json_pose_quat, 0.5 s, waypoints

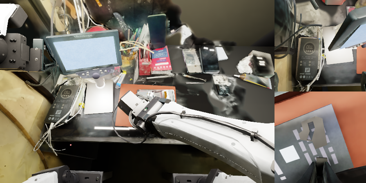R 213 -40 22, 25 -7 -96, -26 -97 0, 11. L 280 272 302, 48 -1 -88, 0 -100 1, 98. Camera 58 2 556, 49 1 -87, 2 -100 0
{"right": {"position": [0.213, -0.040, 0.022], "rotation": [0.016, 0.983, -0.129, 0.131], "gripper": 0.011}, "left": {"position": [0.280, 0.272, 0.302], "rotation": [0.006, 0.969, 0.001, 0.246], "gripper": 0.098}}

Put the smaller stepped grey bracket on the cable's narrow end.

{"right": {"position": [0.228, -0.044, 0.062], "rotation": [-0.022, 0.980, -0.111, 0.164], "gripper": 0.004}}
